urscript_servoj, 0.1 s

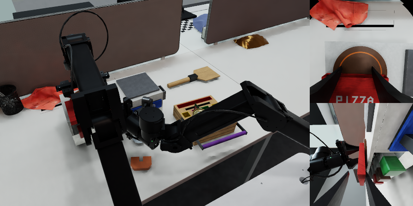R joints 59 149 110 41 40 88, 428 228 146, 94 35 1, 1 2 -100, 38. L joints -2 135 143 -72 -2 -2, 551 285 141, 37 0 -93, -1 -100 -1, 69. Camera -113 349 631, 68 -35 -65, -45 -89 0
servoj([1.0225, 2.6026, 1.9198, 0.7215, 0.7030, 1.5399]) # right
rq_move(145) # right
servoj([-0.0333, 2.3551, 2.4901, -1.2509, -0.0366, -0.0339]) # left
rq_move(53) # left

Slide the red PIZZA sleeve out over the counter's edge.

servoj([1.0117, 2.6374, 1.9680, 0.6931, 0.6883, 1.5401]) # right
rq_move(144) # right
servoj([-0.0330, 2.3340, 2.4716, -1.2309, -0.0437, -0.0398]) # left
rq_move(52) # left
